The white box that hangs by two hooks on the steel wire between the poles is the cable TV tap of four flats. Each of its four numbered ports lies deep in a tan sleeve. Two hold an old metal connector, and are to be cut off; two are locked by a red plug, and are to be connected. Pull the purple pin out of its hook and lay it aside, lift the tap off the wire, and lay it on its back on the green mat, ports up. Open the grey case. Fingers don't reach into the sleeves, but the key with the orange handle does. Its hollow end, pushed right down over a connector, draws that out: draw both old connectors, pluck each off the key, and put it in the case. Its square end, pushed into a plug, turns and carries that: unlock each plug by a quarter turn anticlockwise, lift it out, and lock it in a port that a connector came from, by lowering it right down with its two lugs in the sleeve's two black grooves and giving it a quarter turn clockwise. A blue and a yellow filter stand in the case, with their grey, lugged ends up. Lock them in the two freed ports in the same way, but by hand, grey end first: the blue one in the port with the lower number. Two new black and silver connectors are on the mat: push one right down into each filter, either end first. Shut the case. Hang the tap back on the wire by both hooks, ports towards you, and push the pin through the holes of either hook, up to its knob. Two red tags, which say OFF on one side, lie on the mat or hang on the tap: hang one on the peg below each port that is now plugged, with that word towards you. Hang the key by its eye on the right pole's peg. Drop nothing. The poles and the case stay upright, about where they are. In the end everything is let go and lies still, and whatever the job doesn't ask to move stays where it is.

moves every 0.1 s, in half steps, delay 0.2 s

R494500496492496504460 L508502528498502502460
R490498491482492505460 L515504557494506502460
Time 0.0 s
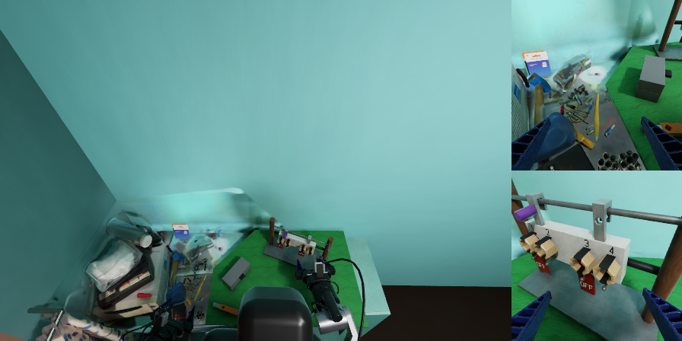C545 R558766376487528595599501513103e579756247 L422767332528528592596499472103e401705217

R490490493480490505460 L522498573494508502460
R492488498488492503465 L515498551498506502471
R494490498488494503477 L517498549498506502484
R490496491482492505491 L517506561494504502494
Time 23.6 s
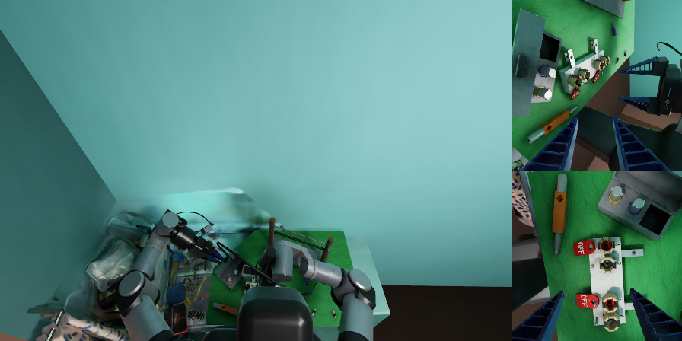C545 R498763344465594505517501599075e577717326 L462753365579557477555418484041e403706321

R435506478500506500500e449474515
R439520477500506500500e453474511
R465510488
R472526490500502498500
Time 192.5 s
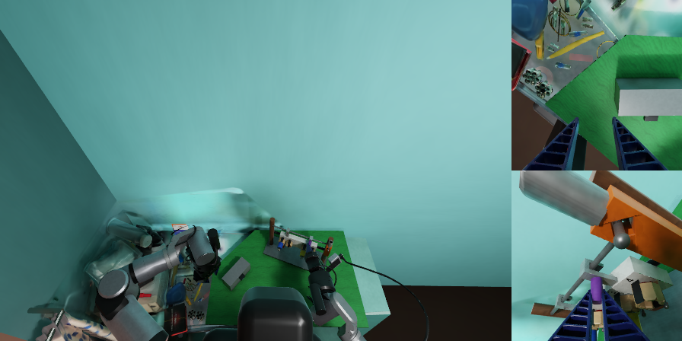C545 R557752386500521598547586481012e597749264 L450762352497600502565500576040e397687316

R502500500500500500528
R490500471500500500522
R477500443500500500505
R466502430
R476500455
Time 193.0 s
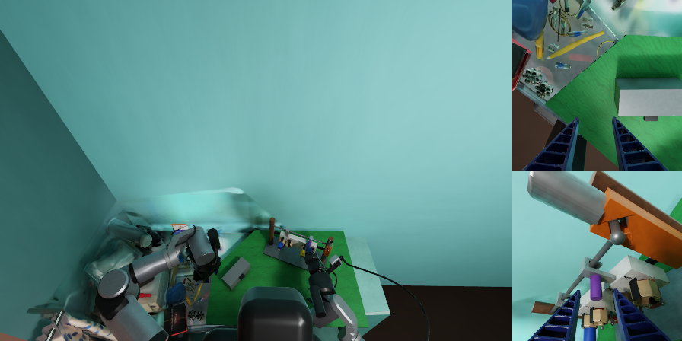C545 R556751380501521598547586481039e597749261 L450762352497600502565500576040e397687316

R483500481490492497500
R486494497482488491500
R491484510479484485500
R495482518477480483500
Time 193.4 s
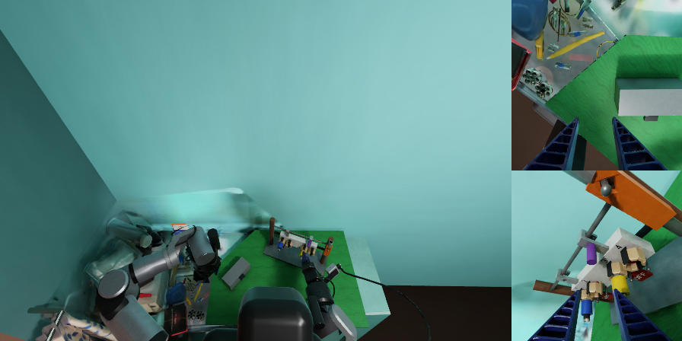C545 R552753374497529596550583476039e599746260 L450762352497600502565500576040e397687316

R501484512479478479500
R500490502479480477500
R500502492481482473500e523458553
R497508488486482471500e512470543
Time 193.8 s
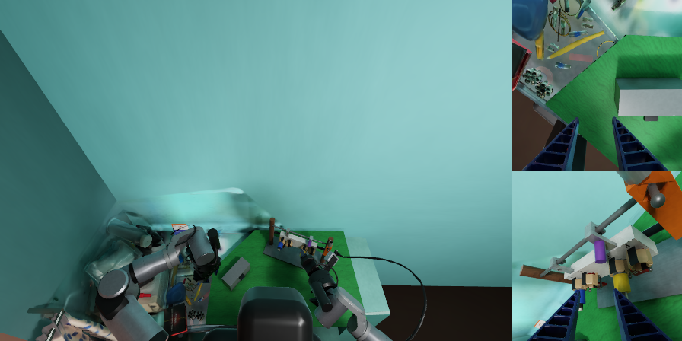C545 R551752376489545589563572471039e609737274 L450762352497600502565500576040e397687316

R496524494490486467500
R496534504496488464500
R496546506502492464500
R496552506506498462500
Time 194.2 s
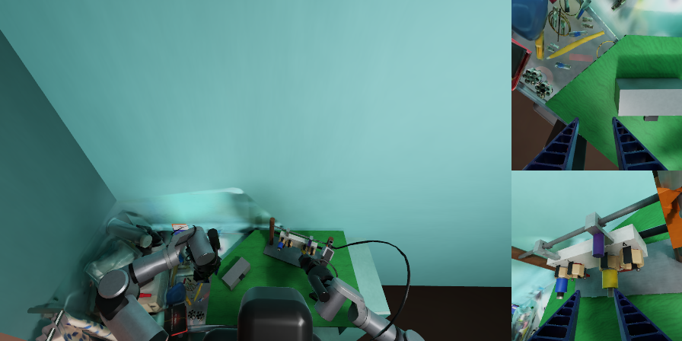C545 R551755375491555583580553473039e610732283 L450762352497600502565500576040e397687316

R494556502508504464500
R492556502510506466500
R494558500512508467500
R496556502514510467500
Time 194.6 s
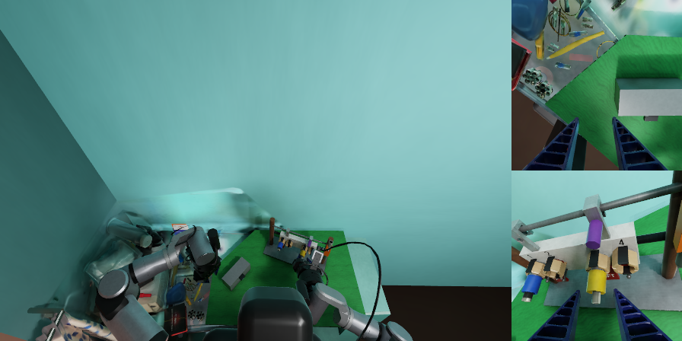C545 R551765377509548587592529475039e602739288 L450762352497600502565500576040e397687316

R494538498505506480500e460534492
R496532498505506484500e462530490
R502530502511510481500
R498542496507510480500
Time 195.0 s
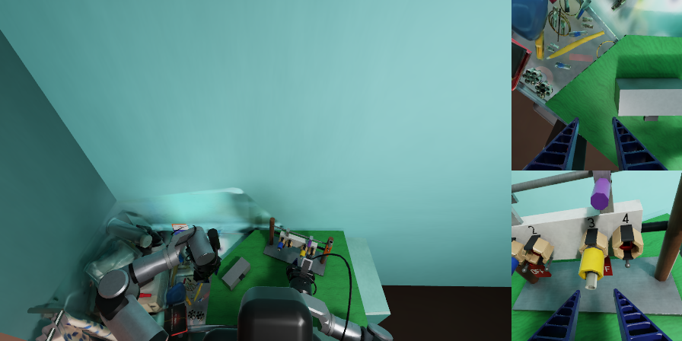C545 R550772378522538590594515471039e593747287 L450762352497600502565500576040e397687316

R500524498503506488500
R500516500504504492500
R500512502507504490500
R496520498505504490500e473518489
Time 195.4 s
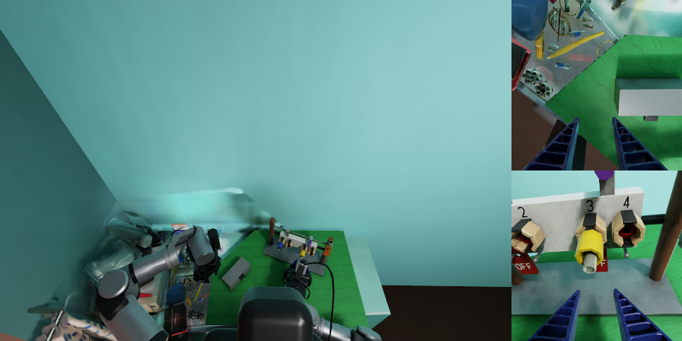C545 R551778378530531590594507466039e587751286 L450762352497600502565500576040e397687316

R500516500505506490500e471518486
R500520498503506490500
R500516500505504490500
R500512498502504494500
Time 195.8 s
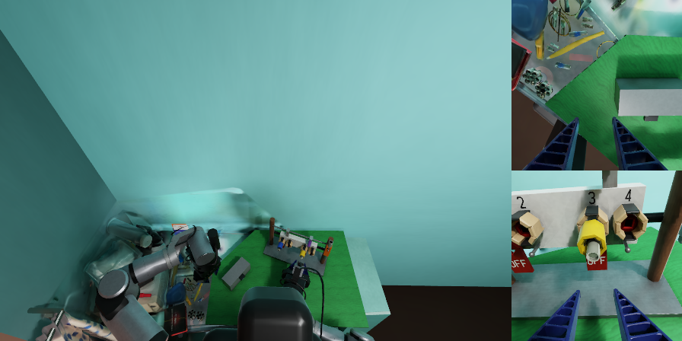C545 R550781378535525590593502463039e582753285 L450762352497600502565500576040e397687316

R500504500
hold
hold
hold
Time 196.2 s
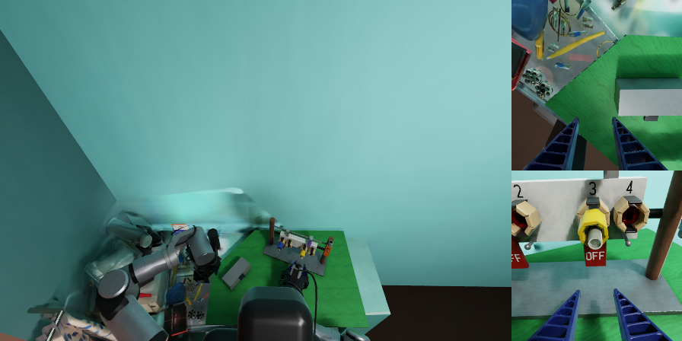C545 R550782378537523590592500461039e580754286 L450762352497600502565500576040e397687316

R505490516
R510484529
R514482531
R509490519
R507492516
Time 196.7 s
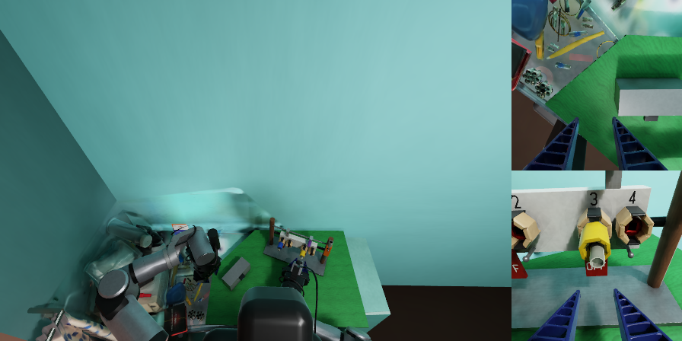C545 R552780381538523590592500461039e580753287 L450762352497600502565500576040e397687316

R507496516
R507494516e502500498
R505496514500498498500e500500498
R504498508
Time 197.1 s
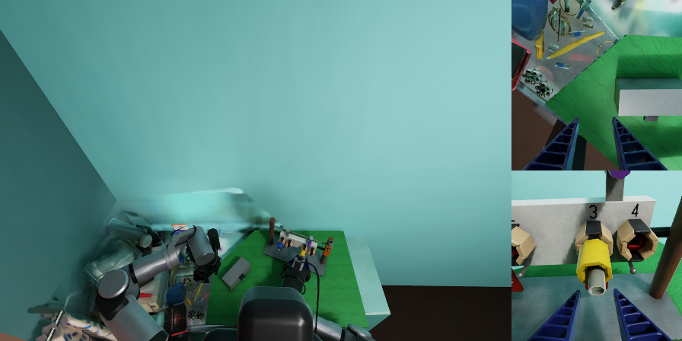C545 R553779385538523590592500461039e581753289 L450762352497600502565500576040e397687316

R506502508
R507504512
R507502512
R504500508
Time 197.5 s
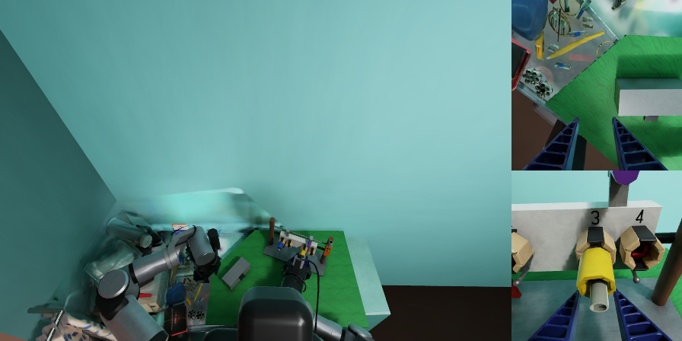C545 R554779387537523590592499462039e581752289 L450762352497600502565500576040e397687316

hold
hold
hold
hold
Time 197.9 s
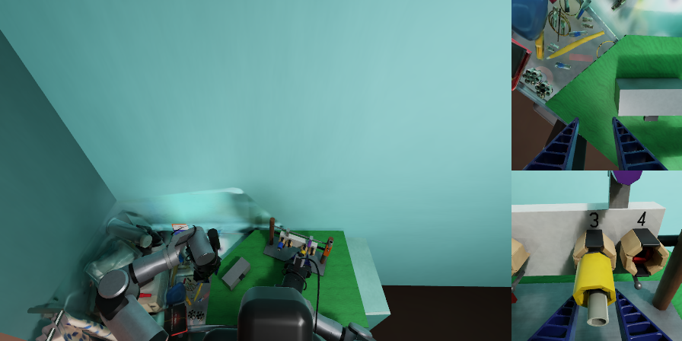C545 R555779388537523590592499462039e581752290 L450762352497600502565500576040e397687316

R500500500500500500461
R500500500500500500461
R500500500500500500473
R500500500500500500474
R500500500500500500474
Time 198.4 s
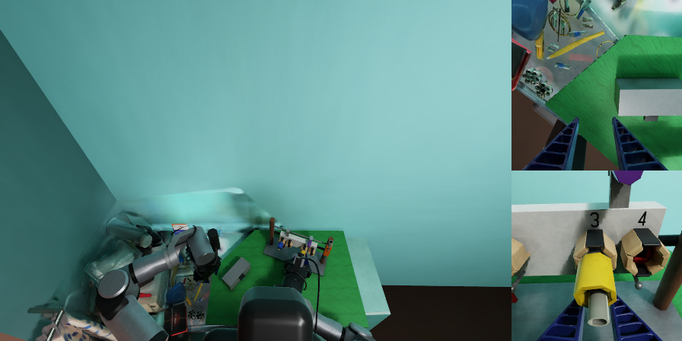C545 R555779388537523590592499462027e581752290 L450762352497600502565500576040e397687316

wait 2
R500496498
R500490498
R498492492
R495496488
R495500486
R493500484
R493500484
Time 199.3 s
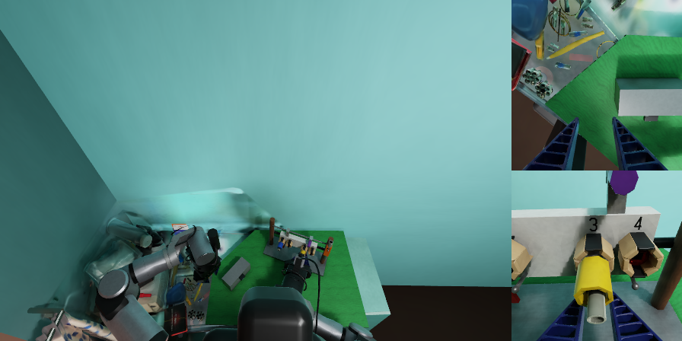C545 R554778387537523590592499462027e582752289 L450762352497600502565500576040e397687316

R491500483
R493500486
R493500486
R493498484
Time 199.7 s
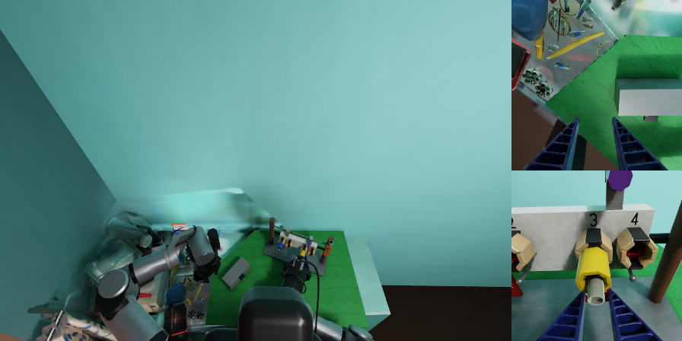C545 R553778384537523590592499462027e581753288 L450762352497600502565500576040e397687316

R493498484e489510483
R495500490e489510485
R498500496
hold
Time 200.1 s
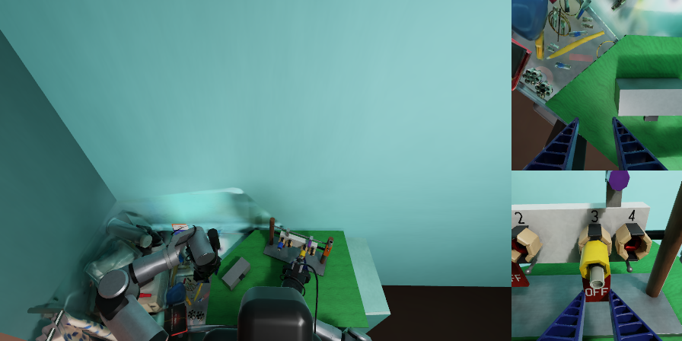C545 R552777382537523590592499462027e581754286 L450762352497600502565500576040e397687316

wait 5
R512504493
R523506489
R527508489
R514504495
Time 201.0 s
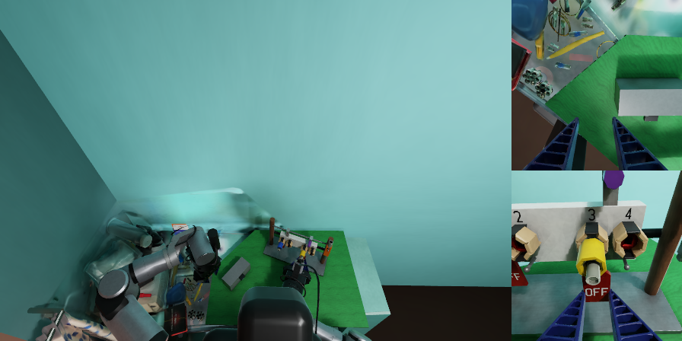C545 R553778381537523590593499462027e581754285 L450762352497600502565500576040e397687316

R512500495
R512498495
R514498495
R514500495
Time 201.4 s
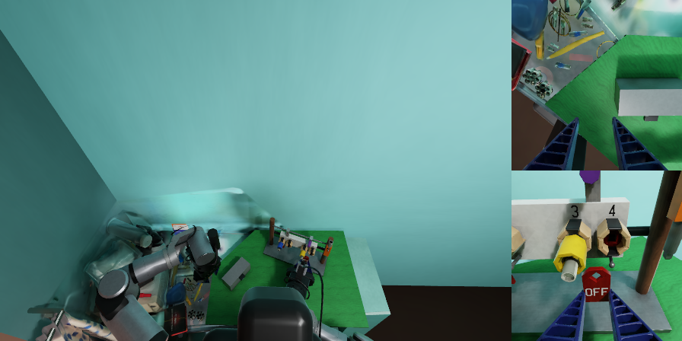C545 R557778379537523590592499462027e585753282 L450762352497600502565500576040e397687316

R514500495
R514500495
R508500496
hold
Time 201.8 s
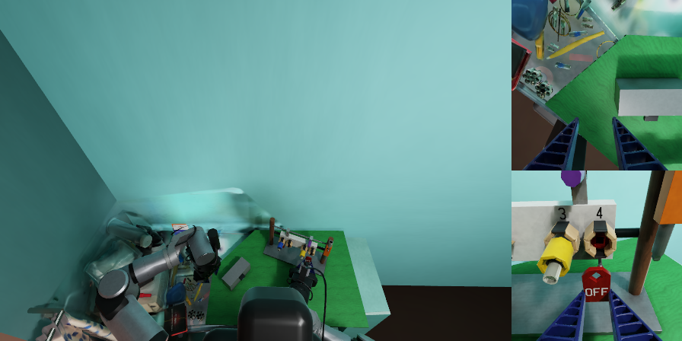C545 R559778378537523590592499462027e587753281 L450762352497600502565500576040e397687316

hold
hold
R502502504
R504502508502500500490
R507500512
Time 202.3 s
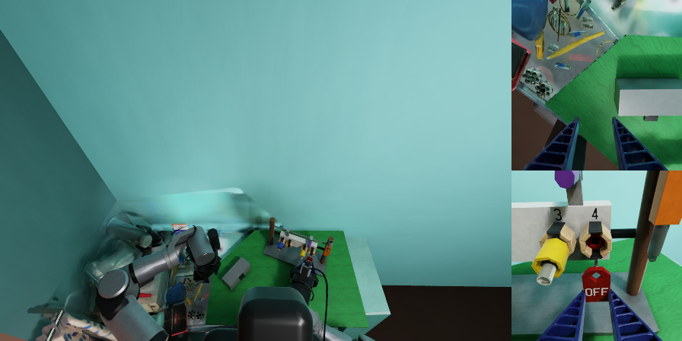C545 R560778378537523590592499462027e588752281 L450762352497600502565500576040e397687316

R509500515
R507500514
R507500512
R507500512
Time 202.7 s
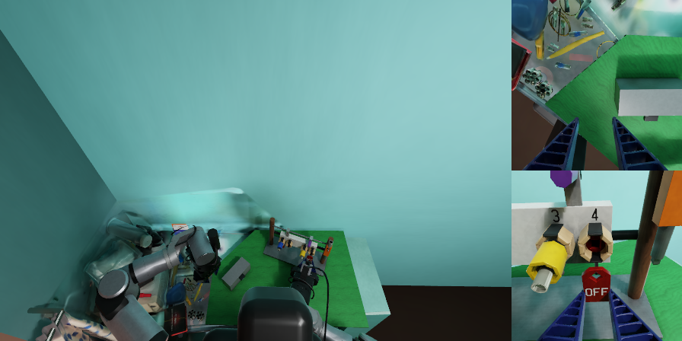C545 R561778380537522590593500462027e588752282 L450762352497600502565500576040e397687316

R507500514
R507500514
R507502512
R504502506
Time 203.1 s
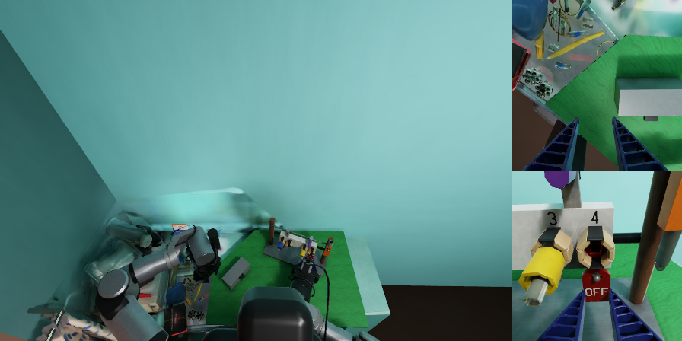C545 R562778382537522590593500462027e588752283 L450762352497600502565500576040e397687316

hold
hold
hold
R502500502500500500514
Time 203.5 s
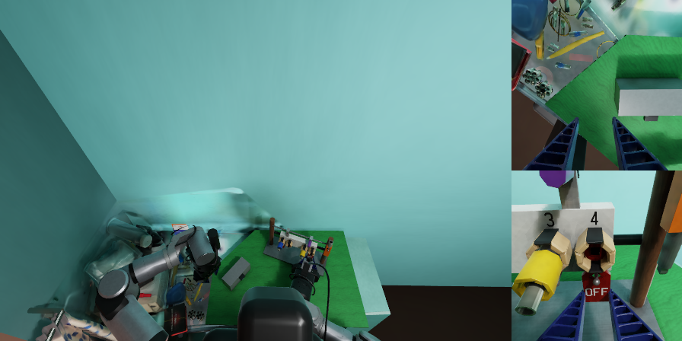C545 R562778383537522590593500462027e588751283 L450762352497600502565500576040e397687316

R502500500500500500514
R485506475500500500511
R469512450
R444516469
R434510502
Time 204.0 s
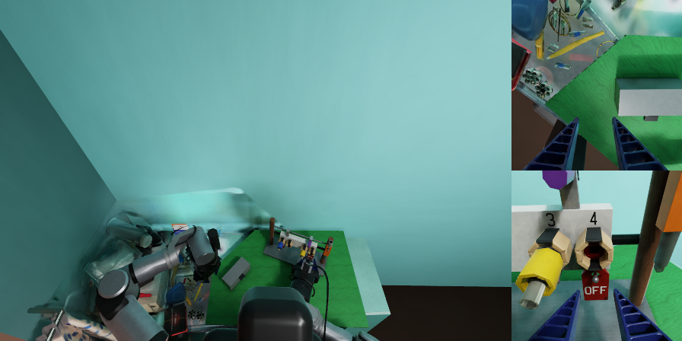C545 R560779379537521590592499462039e585753283 L450762352497600502565500576040e397687316

R431504520
R435506521
R435506523
R437504523
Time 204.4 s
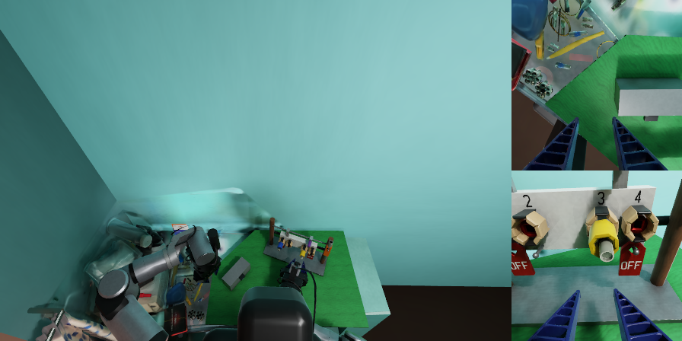C545 R546781381537522590593500462039e575756285 L450762352497600502565500576040e397687316

R455502516
R465502512498502500500
R465504512
R465502512
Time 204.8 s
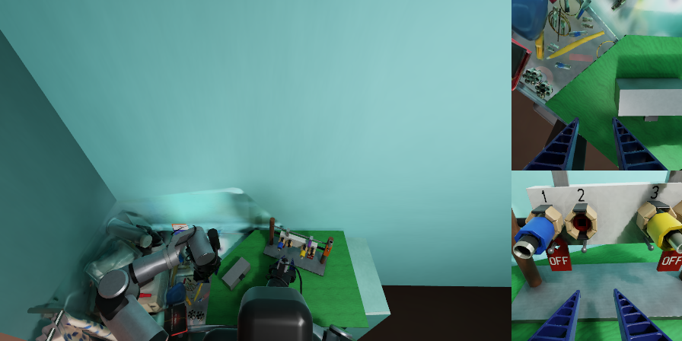C545 R536782385537522590593500462039e565757290 L450762352497600502565500576040e397687316

R477502509
R482502507
R484502505e489490521
R486500505e491490524
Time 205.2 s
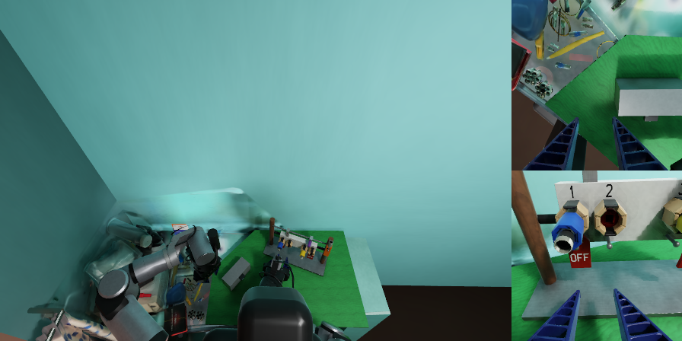C545 R530782387537523590592500462039e559756292 L450762352497600502565500576040e397687316

R486498505
R488502503
R486504503
R490502503
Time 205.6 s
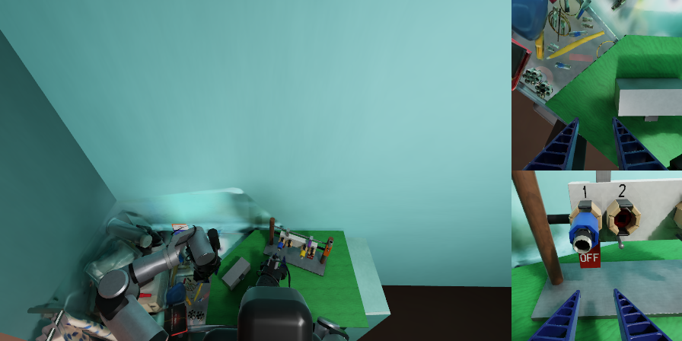C545 R527782388538523590592500461039e557755295 L450762352497600502565500576040e397687316

R494500502
Re501494510
Re503494510
hold
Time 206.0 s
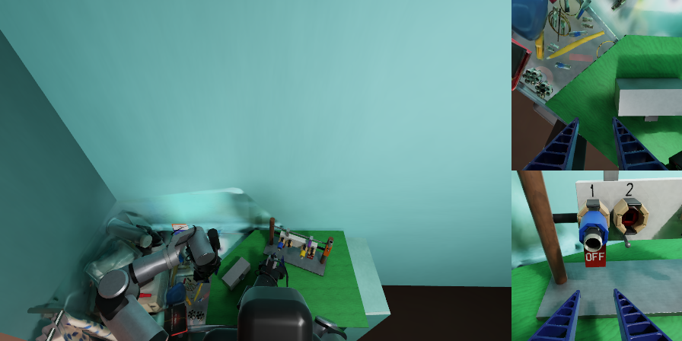C545 R525782388538523590592500461039e555754296 L450762352497600502565500576040e397687316

hold
hold
R509494515
R514486529
R514480533
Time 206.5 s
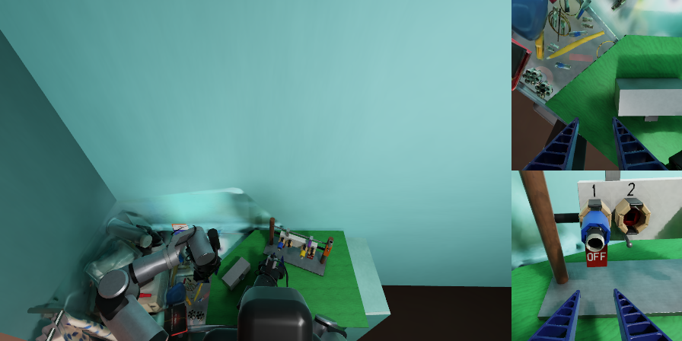C545 R526782389538523590592500461039e556754298 L450762352497600502565500576040e397687316

R505488518
R505494516
R505494518e509486523
R509492519e511484525
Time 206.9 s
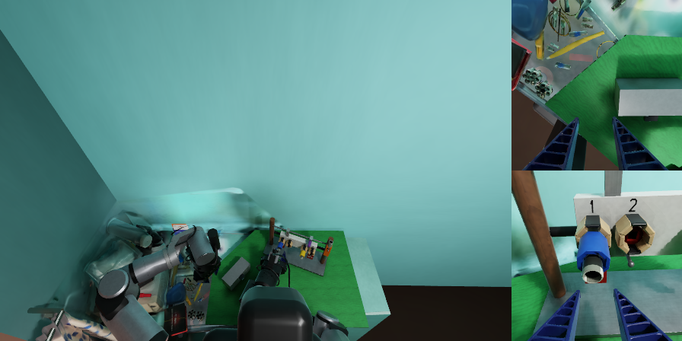C545 R528780394538523590592500461039e557752301 L450762352497600502565500576040e397687316

R505492514
R503496510
R503500512
R505500514
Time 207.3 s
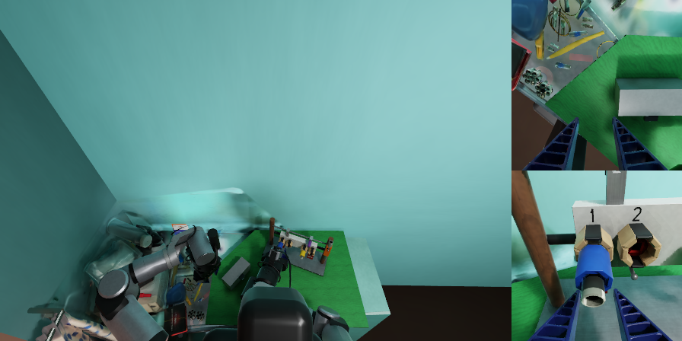C545 R529779396538523590592500461039e558750303 L450762352497600502565500576040e397687316

R505502512
R504500508e507490514
R502500504e505492512
R500496502
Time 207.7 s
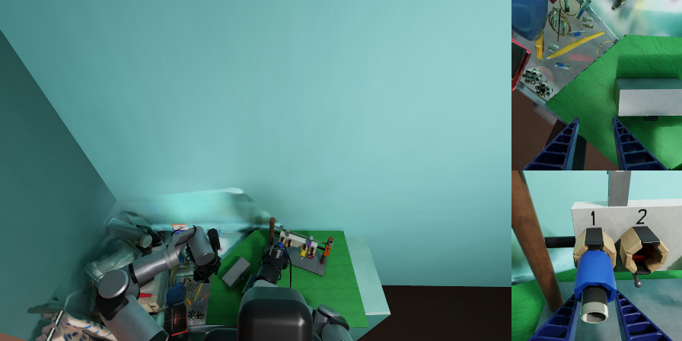C545 R530779398538523590592500461039e558750304 L450762352497600502565500576040e397687316

hold
hold
R500500500500500500461
R500500500500500500461
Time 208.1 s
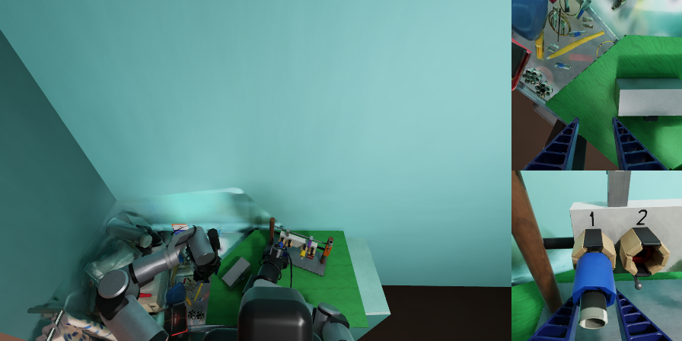C545 R530779399538523590592500461039e559749305 L450762352497600502565500576040e397687316

R500500500500500500473
R500500500500500500474
R500500500500500500474
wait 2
R500496500
R498492498
R496492494
R493496490
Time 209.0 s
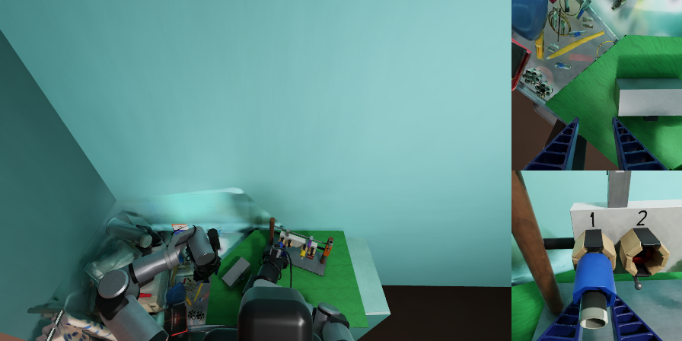C545 R530779399538523590592500461027e559749305 L450762352497600502565500576040e397687316

R493498486
R491500483
R491500485
R491500485
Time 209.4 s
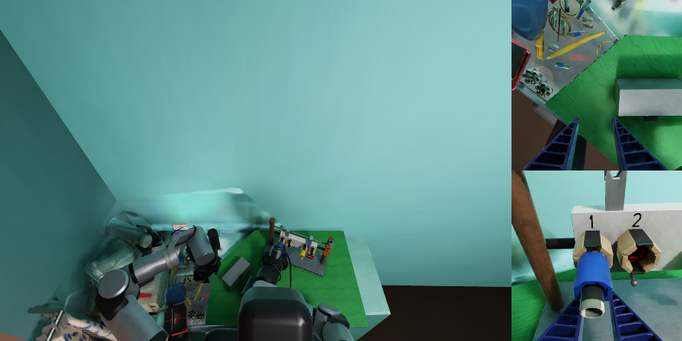C545 R529778397538523590592500461027e559749305 L450762352497600502565500576040e397687316

R493500490
R493500490
R495498488e504498502
R493498486e504500500
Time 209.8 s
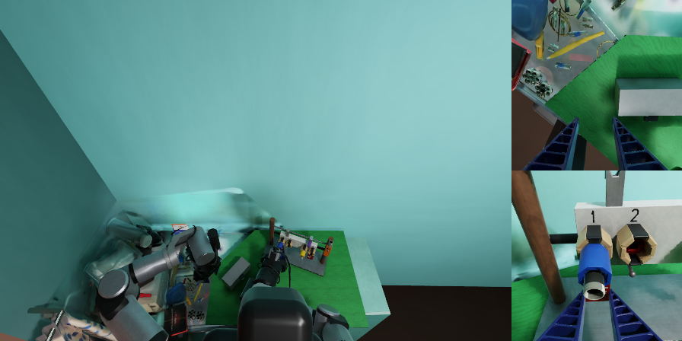C545 R528778395538523590592500461027e558750304 L450762352497600502565500576040e397687316

R491496489
R494498494
R496500496
hold
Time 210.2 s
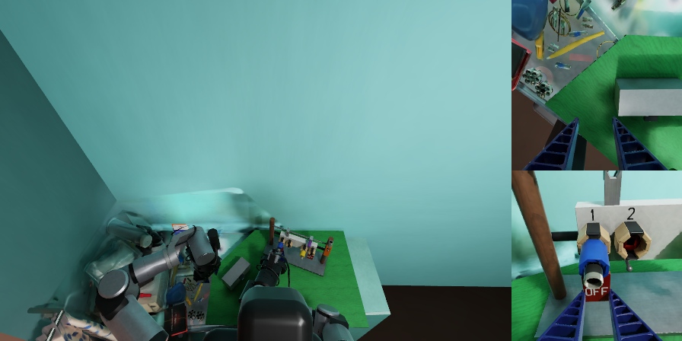C545 R527778392538523590592500461027e559750304 L450762352497600502565500576040e397687316

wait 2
R510502493
R523506487
R527508487
R512504493
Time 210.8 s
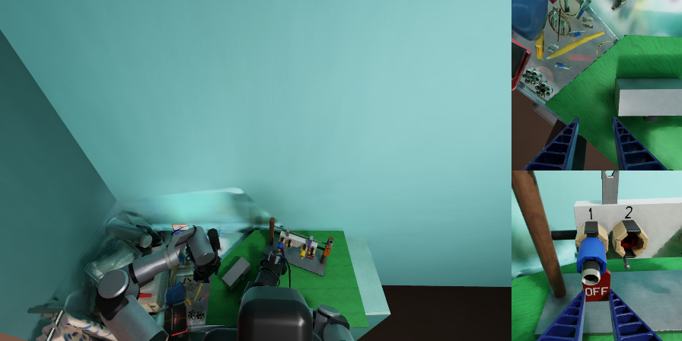C545 R529778391538523590592500461027e560750303 L450762352497600502565500576040e397687316

R508500496
R512498497
R516498495e513508483
R514498495e511510481
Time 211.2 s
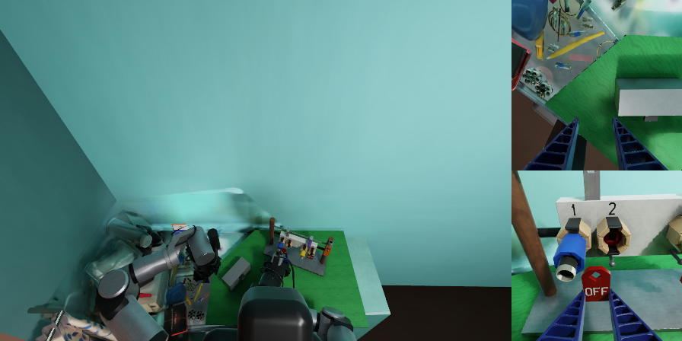C545 R532779390538523590592500461027e564751302 L450762352497600502565500576040e397687316

R512500495
R512498497
R508498498
hold
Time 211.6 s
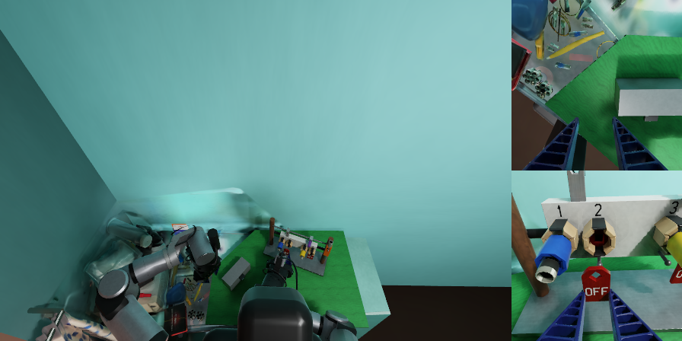C545 R535779388538523590592500461027e566752300 L450762352497600502565500576040e397687316

hold
hold
R502500504
R503500510502500500490
R505500512
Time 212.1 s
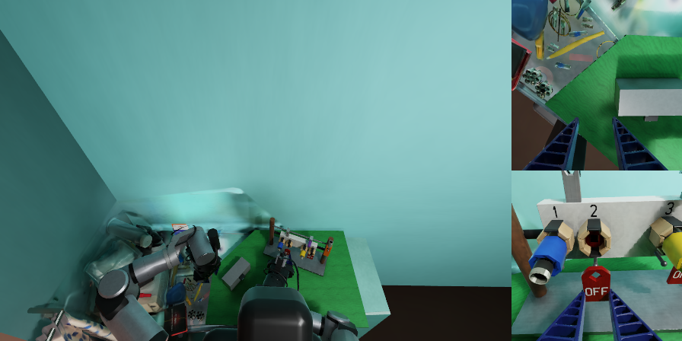C545 R535778389538523590592500461027e566752299 L450762352497600502565500576040e397687316

R507498512
R505498514
R505500514
R505500514
